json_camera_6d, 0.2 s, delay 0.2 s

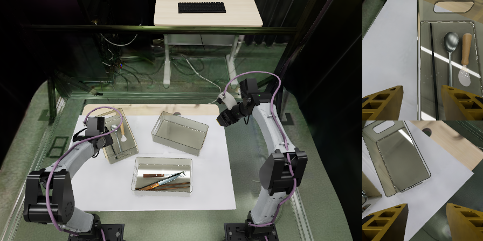R 186 -14 920, -44 22 87, 70 -52 49, 46. L -373 90 967, -27 3 96, 90 -36 26, 47. Camera 959, 3 -57 -82
{"right": {"position": [0.186, -0.014, 0.920], "rotation": [-0.561, -0.824, -0.075, 0.700, -0.521, 0.489], "gripper": 0.046}, "left": {"position": [-0.373, 0.090, 0.967], "rotation": [-0.352, -0.933, -0.069, 0.897, -0.357, 0.261], "gripper": 0.047}}

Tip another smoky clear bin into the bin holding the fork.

{"right": {"position": [0.238, 0.005, 0.856], "rotation": [-0.406, -0.913, 0.043, 0.860, -0.366, 0.355], "gripper": 0.046}, "left": {"position": [-0.376, 0.088, 0.966], "rotation": [-0.350, -0.933, -0.087, 0.893, -0.360, 0.271], "gripper": 0.046}}
